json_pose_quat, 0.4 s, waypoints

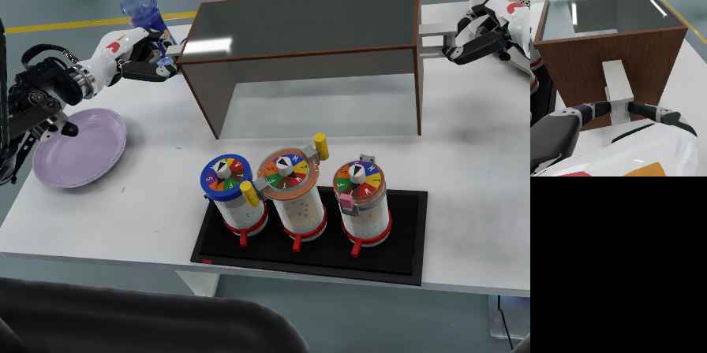R 596 -210 178, 17 85 -50, 98 -19 0, 16, tips -8 113 203, -9 153 206, -16 119 145, -37 124 145, -55 128 144. L 589 212 176, 18 -84 -51, 98 22 0, 15, tips -16 126 183, -11 170 182, 1 134 131, 21 141 129, 39 150 128. Camera -16 -215 715, 54 32 -77, 21 -95 -25
{"right": {"position": [0.596, -0.210, 0.178], "rotation": [0.317, -0.668, -0.551, -0.386], "gripper": 0.016, "thumb": [-0.008, 0.113, 0.203], "index": [-0.009, 0.153, 0.206], "middle": [-0.016, 0.119, 0.145], "ring": [-0.037, 0.124, 0.145], "little": [-0.055, 0.128, 0.144]}, "left": {"position": [0.589, 0.212, 0.176], "rotation": [0.384, 0.544, 0.678, -0.309], "gripper": 0.015, "thumb": [-0.016, 0.126, 0.183], "index": [-0.011, 0.170, 0.182], "middle": [0.001, 0.134, 0.131], "ring": [0.021, 0.141, 0.129], "little": [0.039, 0.150, 0.128]}}

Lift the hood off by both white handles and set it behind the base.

{"right": {"position": [0.596, -0.210, 0.126], "rotation": [0.318, -0.669, -0.550, -0.386], "gripper": 0.000}, "left": {"position": [0.590, 0.210, 0.125], "rotation": [0.388, 0.541, 0.677, -0.313], "gripper": 0.000, "index": [-0.010, 0.170, 0.182]}}
